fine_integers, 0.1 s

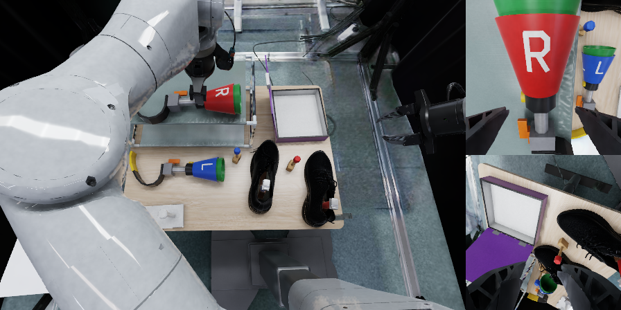R 411 -201 274, 21 48 -85, -92 -20 -33, 41. L 528 289 288, 0 10 -100, -100 3 0, 71. Camera 165 202 792, 32 0 -95, -1 -100 0
41055,-20112,27353,-20812,15564,1747,4071,52810,28863,28785,-21383,22026,1007,7128

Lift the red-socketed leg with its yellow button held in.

41069,-20126,27354,-20805,15579,1733,4168,53140,29131,26735,-21551,21856,1212,7250
